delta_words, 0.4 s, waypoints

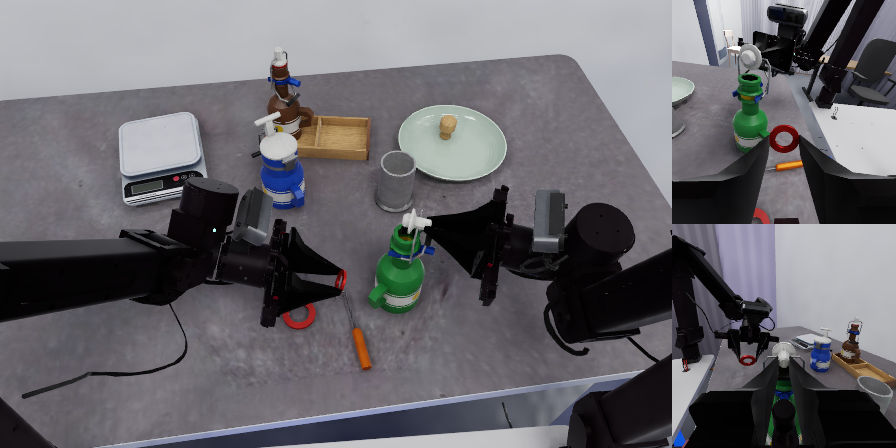R 122 526 394, -96 -6 27, 28 0 96, 13. L -8 579 347, 95 30 -6, -1 -17 -99, 33. Camera 717, 0 80 60, 100 0 0

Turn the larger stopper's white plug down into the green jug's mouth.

R right 0 tipaway 0 close 6 L right 46 up 41 away 47 tipnear 3 cw 8 tipright 16 close 7
